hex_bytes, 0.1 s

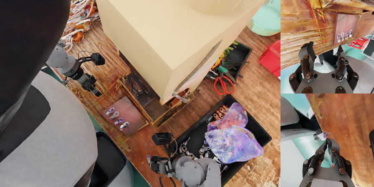R 44 891 15, -58 81 12, 81 56 17, 2. L -195 877 320, 44 87 -23, 54 -47 -70, 70. Camera 954, 0 95 32, 100 0 0

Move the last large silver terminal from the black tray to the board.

8317E085A8667CC87BFFF8008008008008008006B2
